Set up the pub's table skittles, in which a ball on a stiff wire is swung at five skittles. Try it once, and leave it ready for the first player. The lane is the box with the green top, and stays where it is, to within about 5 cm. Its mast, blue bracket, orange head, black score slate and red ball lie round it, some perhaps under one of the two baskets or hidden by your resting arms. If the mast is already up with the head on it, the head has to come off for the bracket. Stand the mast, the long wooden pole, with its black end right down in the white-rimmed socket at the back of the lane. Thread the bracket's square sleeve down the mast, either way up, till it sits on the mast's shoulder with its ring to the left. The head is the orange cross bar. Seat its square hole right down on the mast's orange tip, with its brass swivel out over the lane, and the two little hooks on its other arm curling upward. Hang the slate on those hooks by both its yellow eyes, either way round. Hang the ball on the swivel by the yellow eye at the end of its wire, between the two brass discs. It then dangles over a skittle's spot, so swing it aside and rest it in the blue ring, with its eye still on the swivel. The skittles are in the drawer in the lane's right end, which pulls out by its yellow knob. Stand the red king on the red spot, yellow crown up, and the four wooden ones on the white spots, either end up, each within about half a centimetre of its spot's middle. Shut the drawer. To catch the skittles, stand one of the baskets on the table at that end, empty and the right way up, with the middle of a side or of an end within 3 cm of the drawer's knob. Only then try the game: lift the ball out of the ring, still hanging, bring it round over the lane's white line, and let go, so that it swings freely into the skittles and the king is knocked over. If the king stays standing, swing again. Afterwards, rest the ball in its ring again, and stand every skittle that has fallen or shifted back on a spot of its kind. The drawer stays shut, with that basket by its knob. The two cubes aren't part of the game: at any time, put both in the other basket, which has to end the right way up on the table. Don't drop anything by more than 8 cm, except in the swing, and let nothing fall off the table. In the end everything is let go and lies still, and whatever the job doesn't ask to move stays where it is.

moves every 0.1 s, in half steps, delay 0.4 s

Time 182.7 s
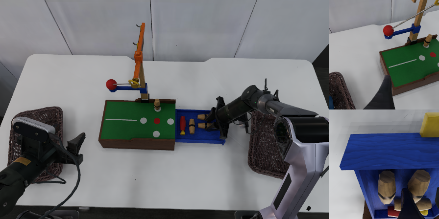C561 R539706344451587501495498400034 L435644313528553580594500467070

R494508506
R496504505
R496502505
R496500505
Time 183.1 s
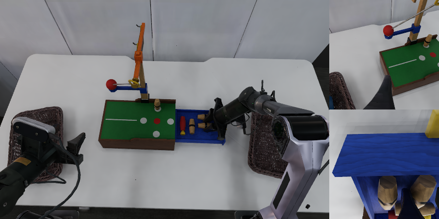C561 R538709344451587501495498400034 L435644313528553580594500467070

R496500505504498499466
R497500503502498501466
R499500502502498501479
R499500502502500501479
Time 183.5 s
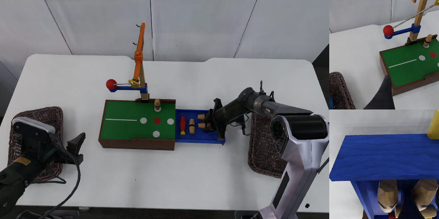C561 R538709344451587501495499400034 L435644313528553580594500467070

R499500502500500500479
hold
hold
hold
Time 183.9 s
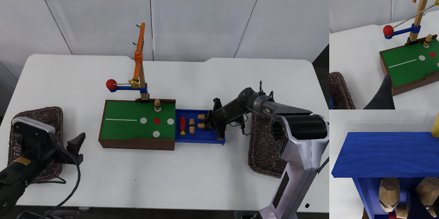C561 R537709344451587502496500400021 L435644313528553580594500467070

hold
R500474500
R500450500
R497430495513488494490
R496418492528476486490
R494428487541464480490
R496444482546456476490
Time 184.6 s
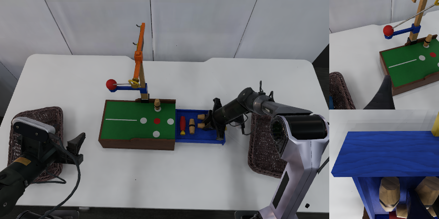C561 R537708344451587501495499400021 L435644313528553580594500467070

R496454482551452473490
R496456486553452474490
R496454486555450474490
R494452485555450474490
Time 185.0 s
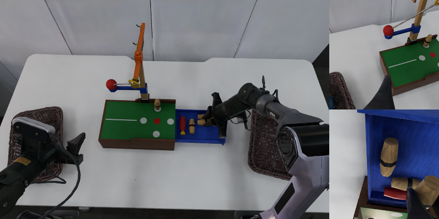C561 R536697342456589508508512401021 L435644313528553580594500467070

R494450485557450475490
R492446487557450475490
R485448493557450475490
R482452498557450475490
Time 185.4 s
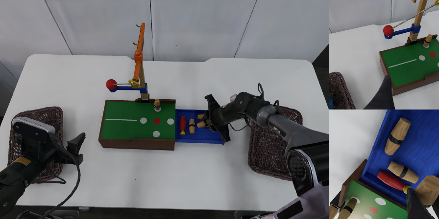C561 R534691339464591521537535414021 L435644313528553580594500467070

R468462514555448474490
R457472528555448474490
R440482545553446474490
R428492556553446474490
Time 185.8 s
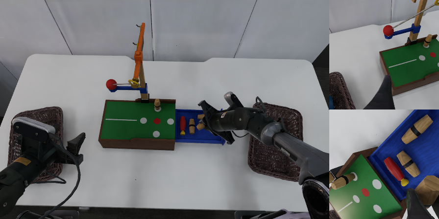C561 R532684336467587537563550441021 L435644313528553580594500467070

R415502558551446473490
R406500559555446476490
R398498552556446477490
R392498546556446479490
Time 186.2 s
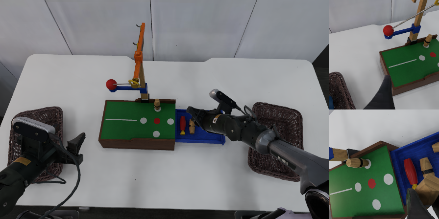C561 R522682340465579551584550481021 L435644313528553580594500467070

R388498536558448479490
R387498527557450481490
R395496517554454485490
R401494511551458486490
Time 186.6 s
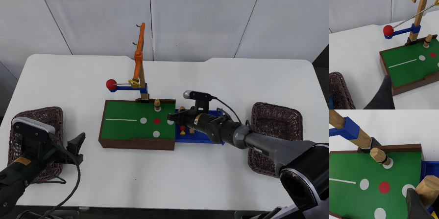C561 R507686347457570557590538521021 L435644313528553580594500467070

R414490505546464490490
R423490501541468491490
R439486500534476495490
R449484502528480497490
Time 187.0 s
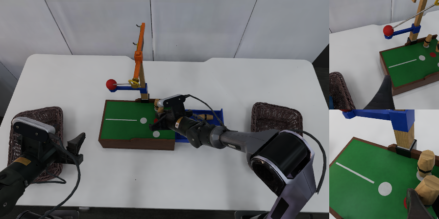C561 R490690349448560561583519552021 L435644313528553580594500467070

R467482504521488501490
R480480508515492501490
R489478509510496501490
R492478510509498503490
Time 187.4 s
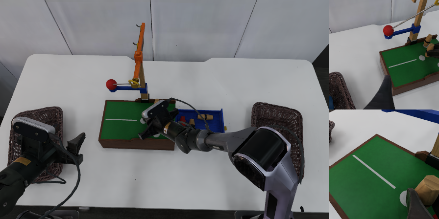C561 R480691348441553561575506566021 L435644313528553580594500467070

R493480508508498503490
R494482506508498503490
R494484506506498502490
R496486505
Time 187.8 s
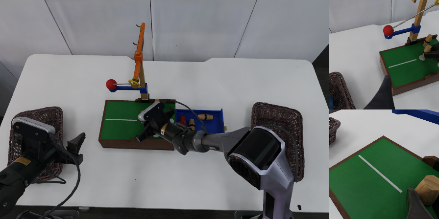C561 R478691348440552561573503568021 L435644313528553580594500467070

R499490504
R499494502
R501494503
R501496503
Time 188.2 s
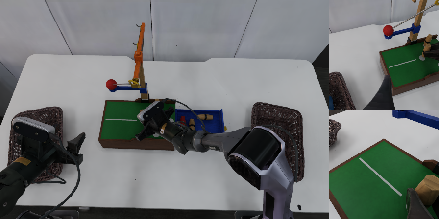C561 R477690348439550562572502569021 L435644313528553580594500467070

R502496501
R502496501
hold
hold
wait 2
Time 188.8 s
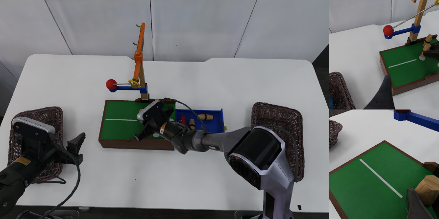C561 R477690348439550562572502569021 L435644313528553580594500467070

R503510503
R505516504
R505520504
R506530502496500499490
R504536499492500497490
R505534497492500497490
